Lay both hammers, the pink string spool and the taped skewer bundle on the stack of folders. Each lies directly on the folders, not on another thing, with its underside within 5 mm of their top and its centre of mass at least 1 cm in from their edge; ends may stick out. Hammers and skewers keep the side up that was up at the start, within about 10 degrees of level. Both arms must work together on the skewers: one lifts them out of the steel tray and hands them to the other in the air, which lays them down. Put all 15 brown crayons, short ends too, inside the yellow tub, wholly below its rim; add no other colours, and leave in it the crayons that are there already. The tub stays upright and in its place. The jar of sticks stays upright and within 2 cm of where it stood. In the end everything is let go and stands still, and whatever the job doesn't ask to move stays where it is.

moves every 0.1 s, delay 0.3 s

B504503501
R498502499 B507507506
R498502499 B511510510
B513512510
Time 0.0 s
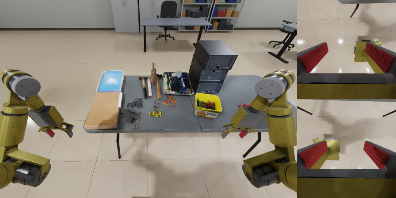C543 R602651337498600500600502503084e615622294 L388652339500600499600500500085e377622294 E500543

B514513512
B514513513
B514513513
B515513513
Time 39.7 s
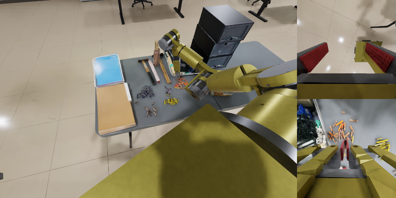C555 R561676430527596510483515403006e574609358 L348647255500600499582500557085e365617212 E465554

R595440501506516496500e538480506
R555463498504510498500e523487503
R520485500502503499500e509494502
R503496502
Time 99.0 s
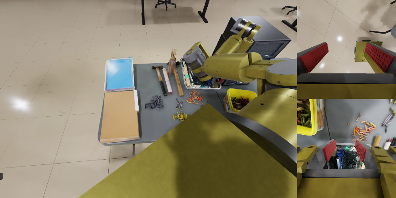C555 R617669403494600503400494495049e563604359 L351649251500600499581500559085e369619209 E465554

B511483516
B511483516
B511484516
B511484517
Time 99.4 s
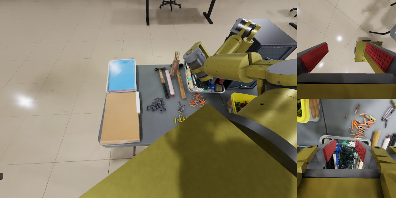C555 R619666405494600503400494496049e565601362 L352646255500600499581501558085e370616212 E465554

B511484517
B511484517
B511484517
B511484516
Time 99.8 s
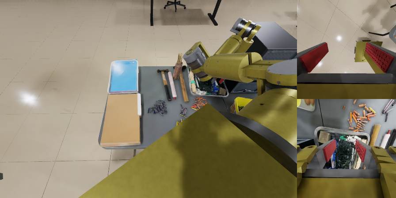C554 R615666402494600503400494495049e562601358 L349646250500600499581500559085e367616208 E465554

B511484517
B510484517
B510484517
B510484517
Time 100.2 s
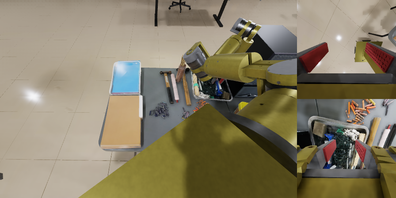C555 R616665401494600504400494497049e562600358 L349645253500600499582500558085e366615211 E465554

B511484516
B511484516
B511484517
B511484517
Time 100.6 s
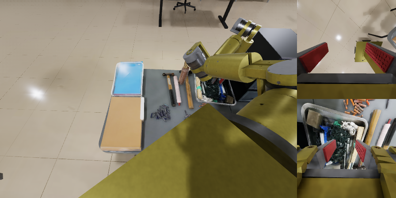C555 R616666404494600503400494495049e562601360 L351646251500600499581500559085e369615209 E465554

B511484517
B511484517
B511484516
B507488512
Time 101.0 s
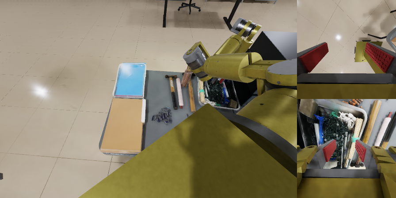C555 R616668405494600503400494495049e562603362 L349648254500600499581500559085e367618212 E465554

B504492508
B502495504
hold
hold
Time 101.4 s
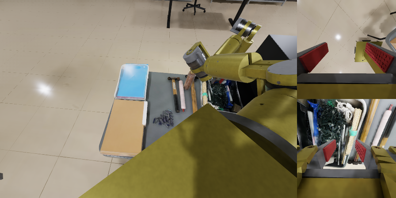C554 R621667404494600503400494496049e567602361 L354647254500600499581500558085e372617212 E465554

hold
hold
hold
R497513502499504499500e495501498
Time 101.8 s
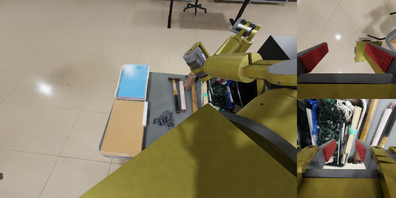C555 R619663400494600503400494495049e565598356 L354644248500600499581500559085e372613205 E465554

R488541506497511497500e481503492
R475561508496514496500e471505487
R474551506497510497500e475504488
R485523501499504499500e488502494
R496504499
hold
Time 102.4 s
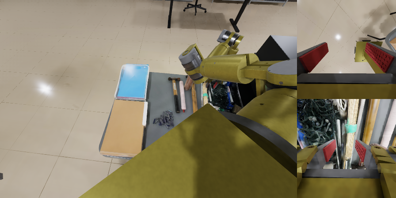C555 R615678403499600501401499510049e559599353 L354644248500600499581500559085e372613205 E465554

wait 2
R502510500e502504498
R504528500500503500500e507510496
R504531498500504500500e507511495
R502514497e504505498
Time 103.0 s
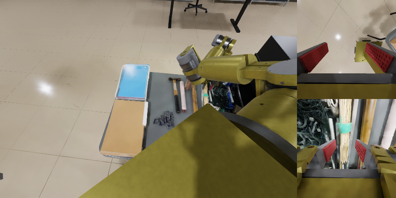C555 R611685403500600500401500514049e556600351 L354644248500600499581500559085e372613205 E465554

R501503499
hold
hold
hold
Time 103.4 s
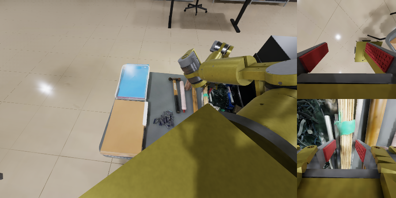C555 R612693403500600500401500517049e558603350 L354644248500600499581501559085e372613205 E465554

R499500500500500500495
R499500500500500500495
R500500500500500500489
R500500500500500500489
R500500500500500500489
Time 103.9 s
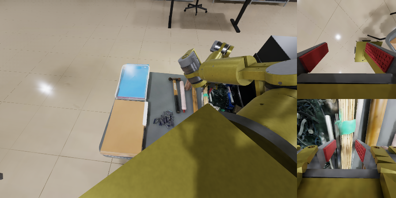C555 R613693403500600500401500517046e558603350 L354644248500600499581501559085e372613205 E465554

R500500500500500500489
R500500500500500500495
R500500500500500500489
R500500500500500500495
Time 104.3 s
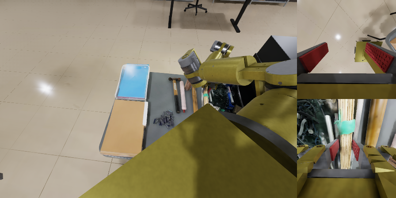C555 R613693403500600500401500517034e558603350 L354644248500600499581501559085e372613205 E465554

R500500500500500500495
R500494500500500500495
R500488500500500500505
R500486500
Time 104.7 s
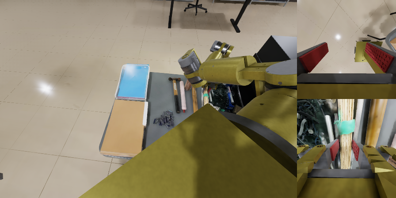C555 R613693403500600500401500517033e558603350 L354644248500600499581501559085e372613205 E465554

R500486501
R500486501
R500490500
R500496500
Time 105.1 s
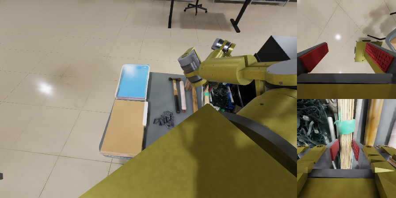C555 R613689403500600501402500518033e557602351 L354644248500600499581501559085e372613205 E465554

hold
hold
hold
R499499498499501500500e500502498
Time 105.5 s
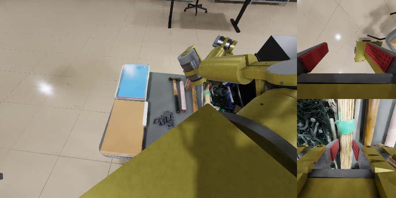C555 R613686403500600501402500518033e557601351 L354644248500600499581501559085e372613205 E465554

R496495491498504498500e498510492
R491491483497506496500e494520482
R481489476496507496500e493527473
R468489471496508497500e492532466
R454490466496506498500e491532460
R445493459495505499500e492531457
